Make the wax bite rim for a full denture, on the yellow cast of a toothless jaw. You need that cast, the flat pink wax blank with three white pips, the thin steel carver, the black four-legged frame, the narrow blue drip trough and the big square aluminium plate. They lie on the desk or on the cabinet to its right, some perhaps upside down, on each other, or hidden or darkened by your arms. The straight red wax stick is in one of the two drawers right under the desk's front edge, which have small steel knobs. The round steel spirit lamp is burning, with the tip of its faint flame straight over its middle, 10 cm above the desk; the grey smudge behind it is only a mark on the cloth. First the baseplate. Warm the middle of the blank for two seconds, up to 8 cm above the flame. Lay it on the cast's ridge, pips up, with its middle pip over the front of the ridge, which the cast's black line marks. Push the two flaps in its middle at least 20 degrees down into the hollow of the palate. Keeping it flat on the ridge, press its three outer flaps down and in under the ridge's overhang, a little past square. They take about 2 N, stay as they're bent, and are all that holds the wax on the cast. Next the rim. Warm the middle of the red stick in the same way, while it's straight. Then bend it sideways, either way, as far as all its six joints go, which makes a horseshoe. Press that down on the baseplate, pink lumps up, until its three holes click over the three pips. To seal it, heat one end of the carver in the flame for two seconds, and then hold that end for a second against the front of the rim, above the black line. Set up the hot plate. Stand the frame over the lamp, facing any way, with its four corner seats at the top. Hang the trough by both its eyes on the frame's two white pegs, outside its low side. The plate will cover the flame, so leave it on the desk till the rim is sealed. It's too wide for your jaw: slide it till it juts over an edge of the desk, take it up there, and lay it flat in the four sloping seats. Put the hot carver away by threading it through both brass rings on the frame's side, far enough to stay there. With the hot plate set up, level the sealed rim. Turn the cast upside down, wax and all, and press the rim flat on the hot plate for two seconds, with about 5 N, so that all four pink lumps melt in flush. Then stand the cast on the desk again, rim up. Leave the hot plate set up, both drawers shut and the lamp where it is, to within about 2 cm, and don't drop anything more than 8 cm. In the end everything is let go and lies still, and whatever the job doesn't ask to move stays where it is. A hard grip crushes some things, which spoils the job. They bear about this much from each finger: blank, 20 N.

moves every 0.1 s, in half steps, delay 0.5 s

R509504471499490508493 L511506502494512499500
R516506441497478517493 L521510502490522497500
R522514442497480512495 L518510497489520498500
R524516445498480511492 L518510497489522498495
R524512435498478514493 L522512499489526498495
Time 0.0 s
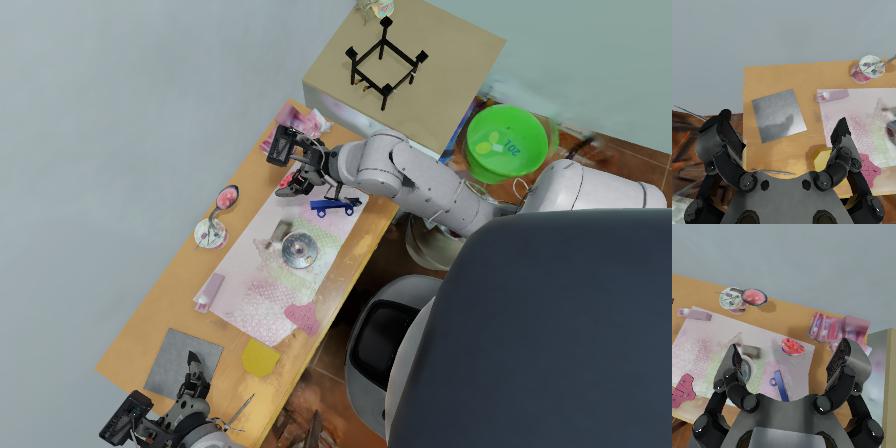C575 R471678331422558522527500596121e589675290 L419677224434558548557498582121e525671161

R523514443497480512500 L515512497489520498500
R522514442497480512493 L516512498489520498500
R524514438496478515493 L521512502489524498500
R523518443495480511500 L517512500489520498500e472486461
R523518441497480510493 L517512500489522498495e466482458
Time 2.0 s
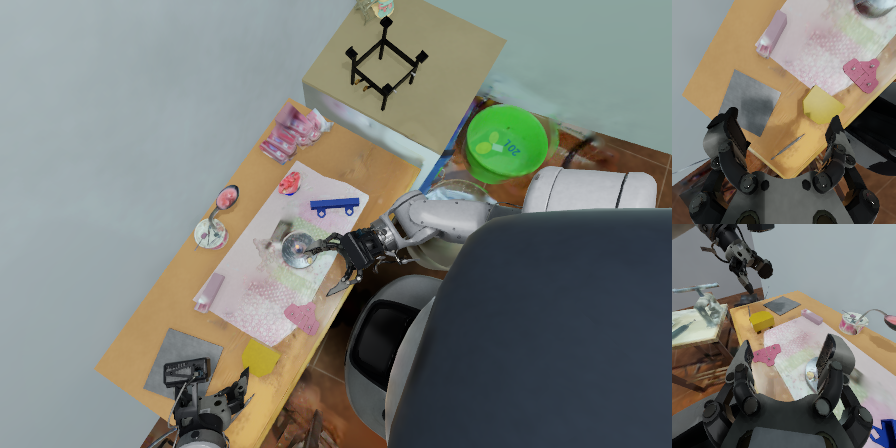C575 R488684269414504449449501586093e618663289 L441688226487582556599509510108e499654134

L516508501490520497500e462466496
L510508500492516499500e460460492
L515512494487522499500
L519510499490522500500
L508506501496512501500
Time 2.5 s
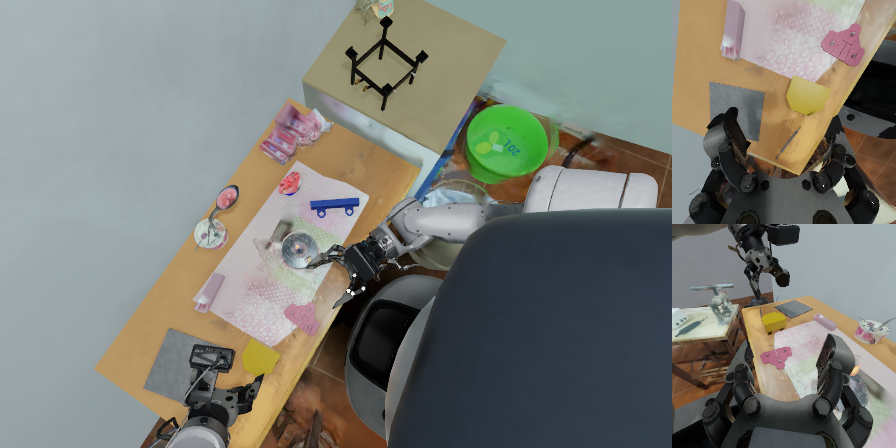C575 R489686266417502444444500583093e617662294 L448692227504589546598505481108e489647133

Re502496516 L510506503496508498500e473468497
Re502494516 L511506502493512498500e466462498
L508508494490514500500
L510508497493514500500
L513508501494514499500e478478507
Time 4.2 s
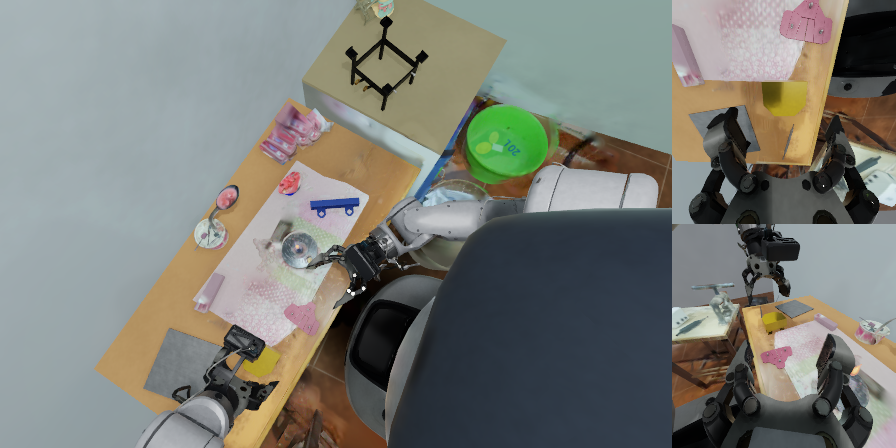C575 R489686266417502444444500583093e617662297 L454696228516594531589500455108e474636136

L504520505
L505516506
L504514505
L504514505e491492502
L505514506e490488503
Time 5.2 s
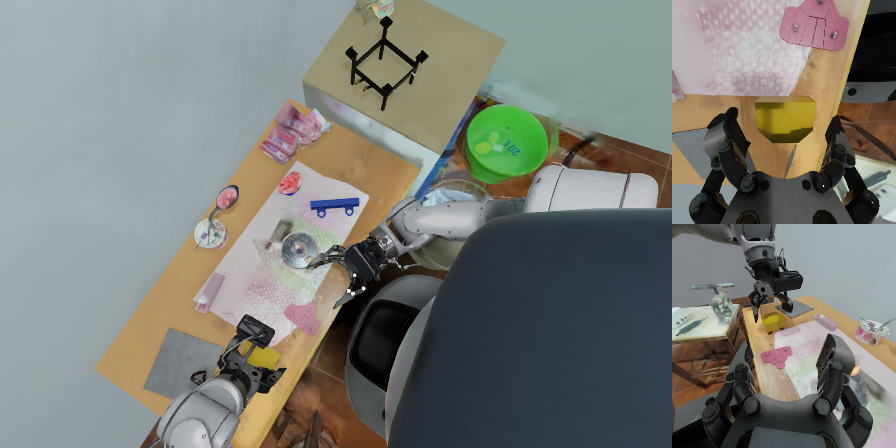C575 R489686266417502444444500583093e617662297 L457709232517593531589499454108e473638139

L501500502501500502460
L501500502501500502460
L502500499500500500460
hold
hold
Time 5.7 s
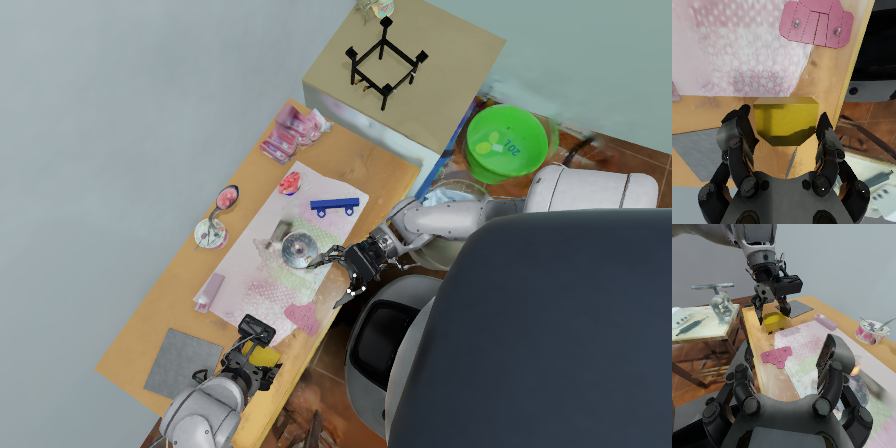C575 R489686266417502444444500583093e617662297 L457710232517594531589499454083e473638139

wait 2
R475500483 L501482502501498494490
R451500467 L501464504500496490490
R456494470 L495466506501496494490
R455494469 L493476510503492490490
R446500463 L498480511502488479490
R455496469 L494484509503490483490e484484509
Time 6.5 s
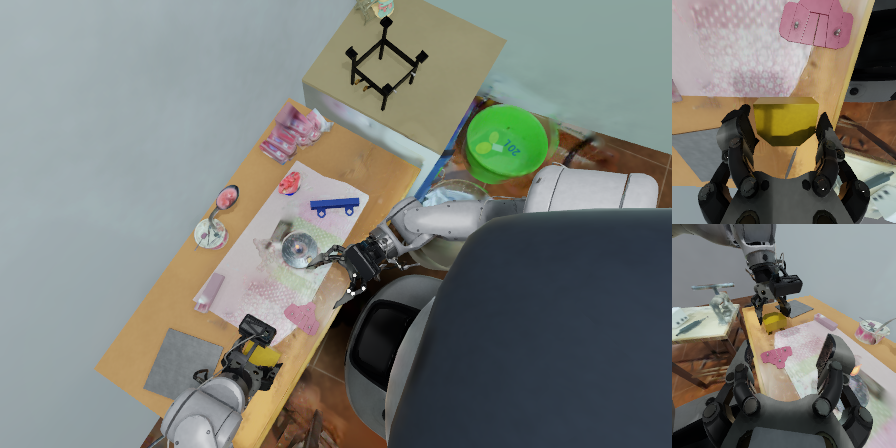C575 R488686265417503444444500583093e615663296 L458709232519593531589497455083e472637139

R479494488 L495486514503490480490e484486509
R496498498 L498486511501486472490
L496486515502482469490
L499484516502482469490
L499486516502484469490
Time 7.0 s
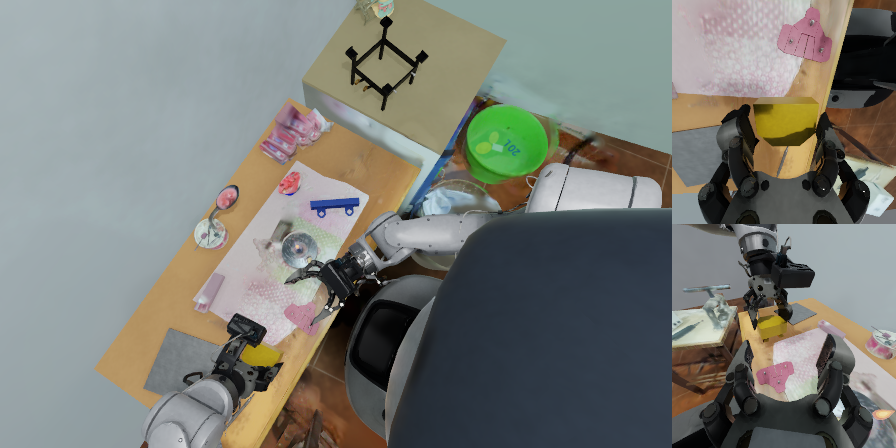C575 R476686256417502444444500583093e607669292 L458703234529590534591486461083e470635141

L497486517502484469490
L499486516502482469490
L499484516502482469490
L499486516502482466490e487492517
L500486517502482466490e487492517
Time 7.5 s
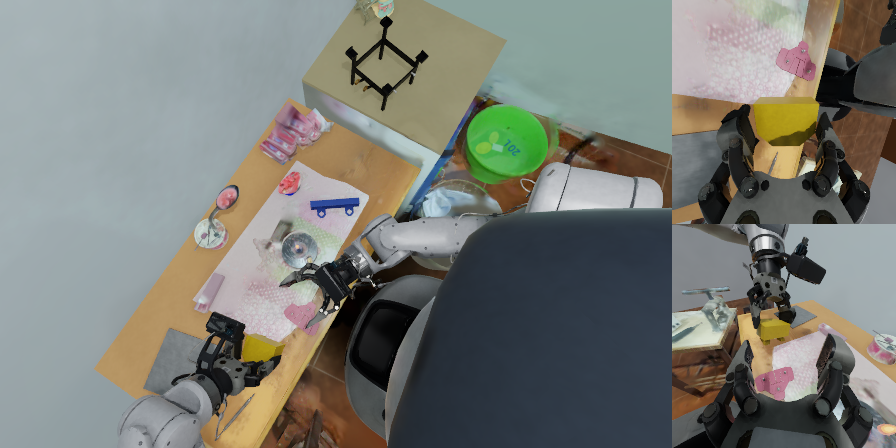C575 R475686256417502444444500583093e605670291 L459700236548578541588460474083e468634144

L498488514502484469490
L499486516502484469490
L499486516502482469490
L502486516501482467490
L503488515502484466490
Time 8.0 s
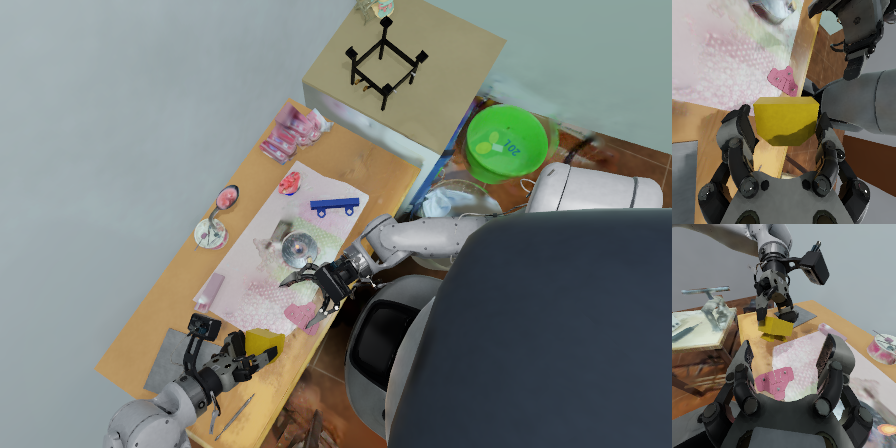C575 R475686256417502444444500583093e605670291 L460696240562560551575435486083e466634148

L502488516502484466490
L501488514501482467490e499506508
L501486514501482467490e501504504
L502488513501484467490
L501488514504484468490
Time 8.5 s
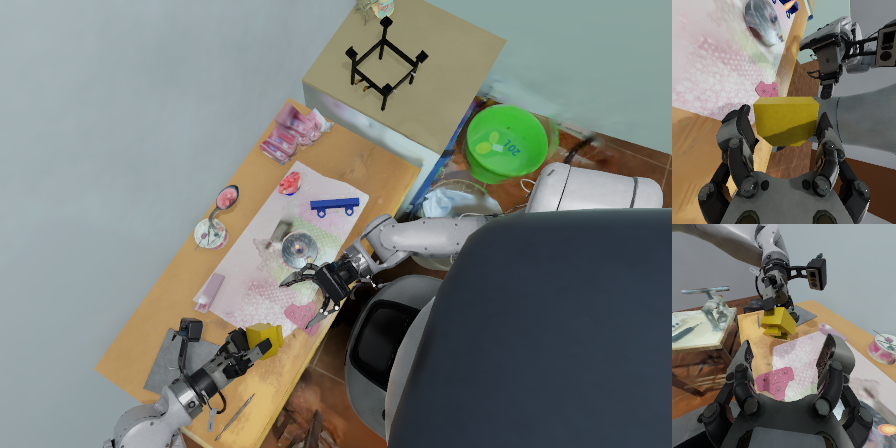C575 R476686256417502444444500583093e605670291 L460692243568539562553416495083e466636150

L503494510501490482490
L499492508501490484490
L498486511503488478490
L500490510502490479490
L501492512502490479490e500500500
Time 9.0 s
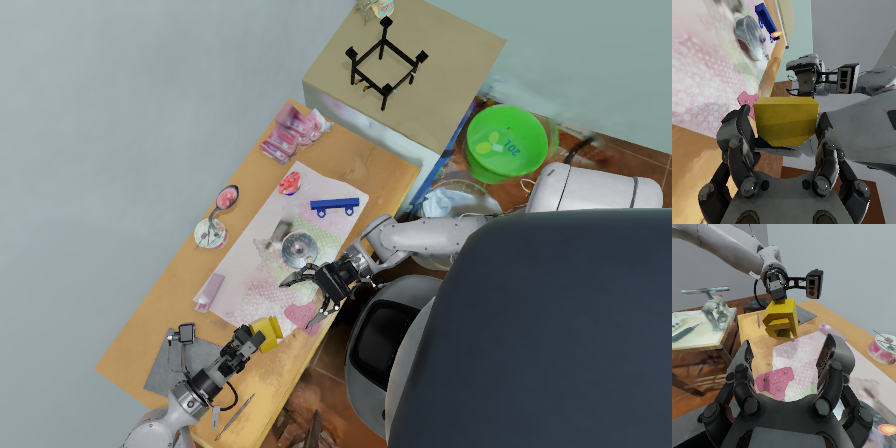C575 R476686256417502444444500583093e605670291 L461689247566517573525403500083e467639152

L499486513502488476490e500500497
L502492509500490480490
L500496503501494492490
hold
L498496501
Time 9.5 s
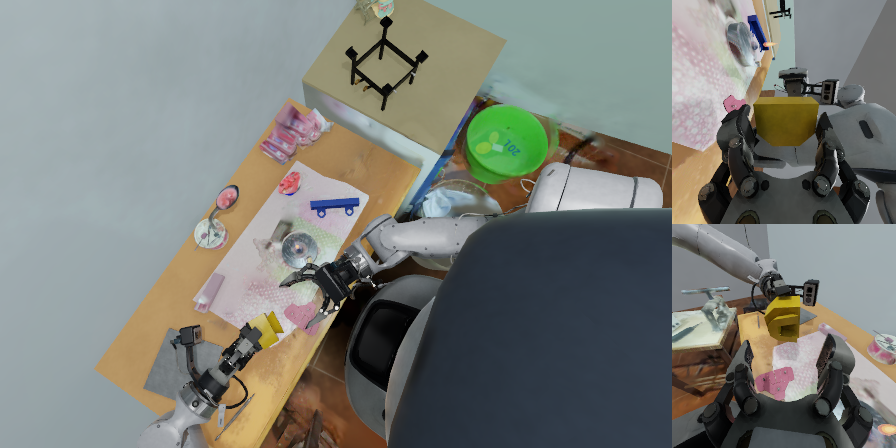C575 R476686256417502444444500583093e605670291 L461687249561505579507400500083e469642152

L498494504
L498496504
L498496501
hold
hold
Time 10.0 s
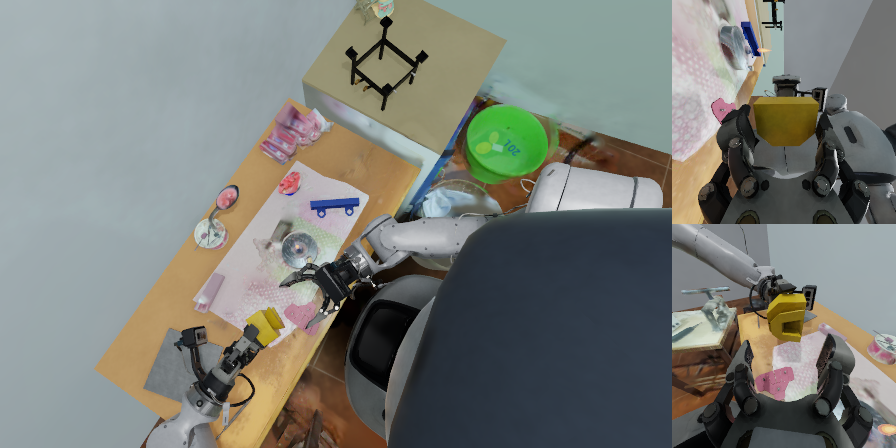C575 R475686256417502444444500583093e604670291 L462686250558500582499400500083e470642151

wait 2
R478502487
R462504476
R465500476500500503500
R471498481
R474500482
R475500483
R481500487500498503500
R485500489
R486500491
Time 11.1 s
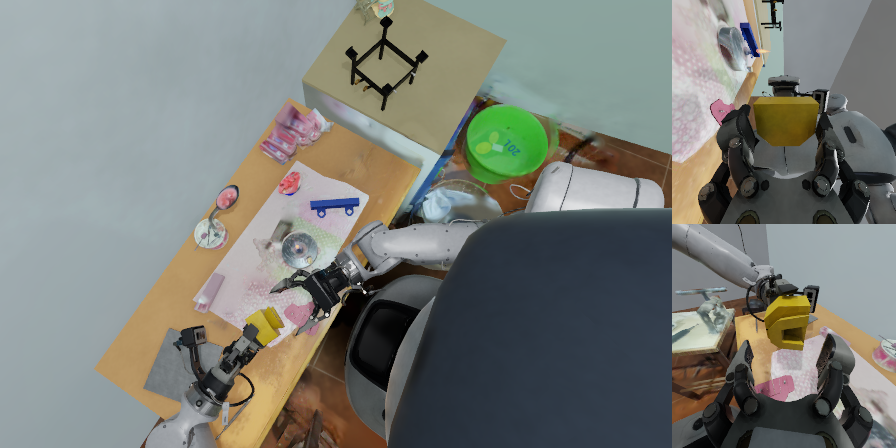C575 R469686252417502445445499583093e600672289 L462686250558500582499400500083e469642151

R486498491
R486500491
R486500491
R492500493
R496500498500500500460
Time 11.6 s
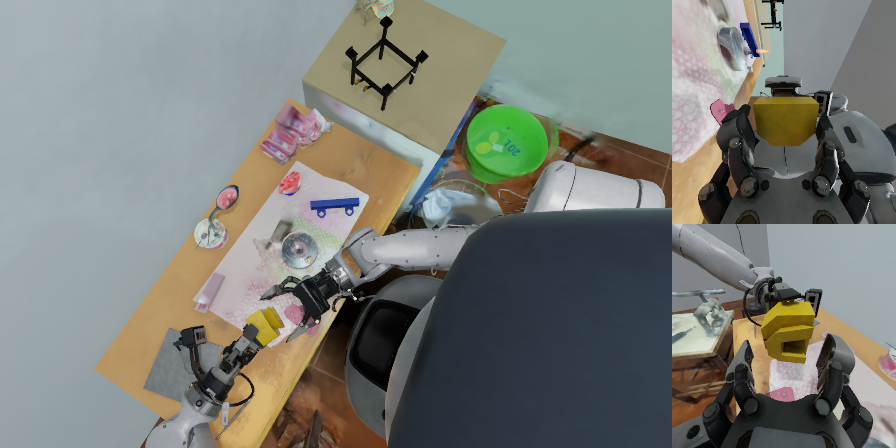C575 R465686249417500444444499583093e595674287 L462686250558500582499400500083e469642151

R499502498500500500460
R499500498500500500460
R499500498500500500460
R499500498500500500460
R499500498500500500460
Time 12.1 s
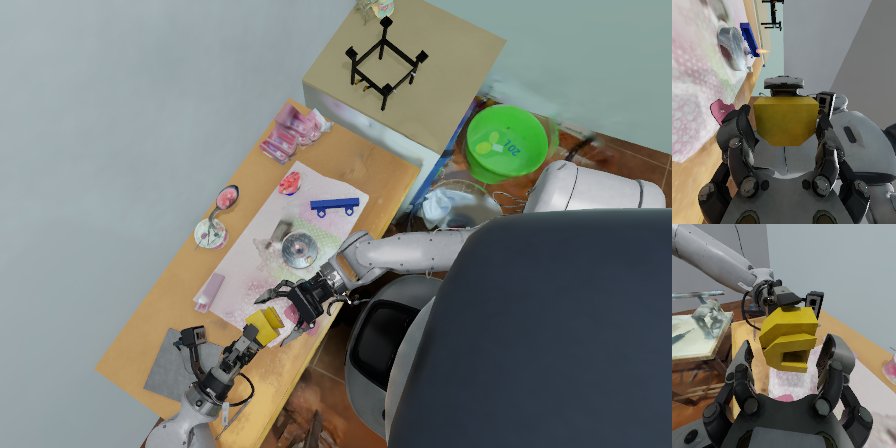C575 R463686248417500444444499583080e593674286 L462686250558500582499400500083e469642151

hold
hold
hold
hold
L501500502500500500516
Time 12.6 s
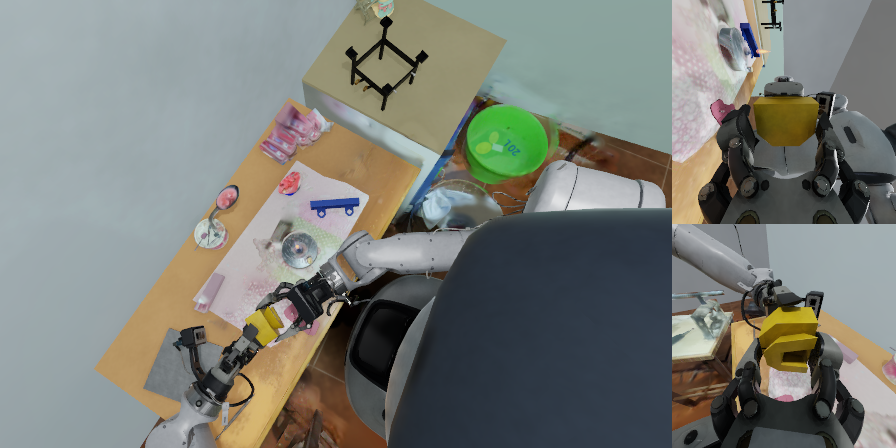C575 R463686248417500444444499583068e593674286 L461686250557500582499400500083e469642151

L501500502500500500516
L501502502500500500513
R500496503
R500496503
hold
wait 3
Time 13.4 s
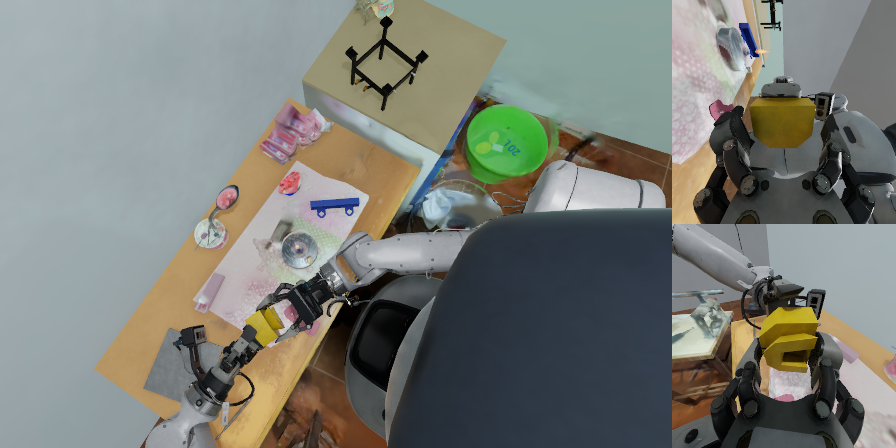C575 R463687247417501444444499583068e593674286 L462686250558499582499400500097e469642151

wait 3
R509514486510498490490 L484500475
R517528473519496481490 L468500449499498498500
R519524471515494484490 L463500450
R519526471519494481490 L479500451491488502491
R521534467524494475490 L494498448486482505491
R516530468524494475490 L512500439481476504481
R508522474524492475490 L527500445478472504486
R501518482525492474490 L537500446477472502479
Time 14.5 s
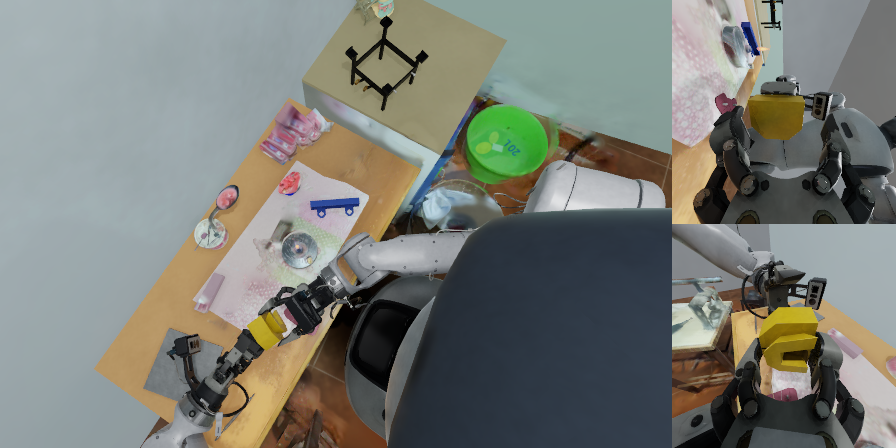C575 R465690244419513443442497582068e594674285 L457686243557500582499400501097e470639146

R493510488525494477490 L537496446477472502485
R490508490525494477490 L537498446478472504478
R488508491525494477490 L535498447478472504485
R485506493523492478490 L535498447475472503482
R485510493524492475490 L536498448475470503489
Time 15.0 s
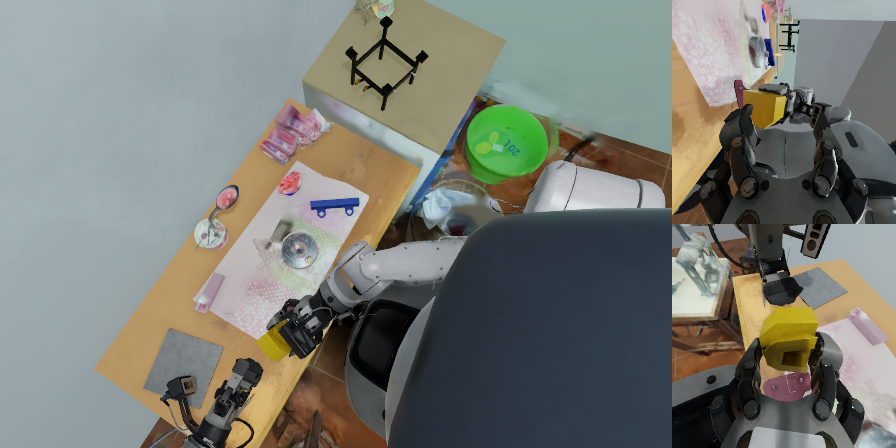C575 R468699239430546446436493577068e590675282 L458686230535516592501401517072e477626127

R483510497525494474490 L536498448477470502493
R482506496524494475490 L538498447477470502500
R480506497525492477490 L535498447477470502500
R482508496525492477490e416484504 L536498451478472501500
R486502495514496485490e441490518 L525500469486484501500
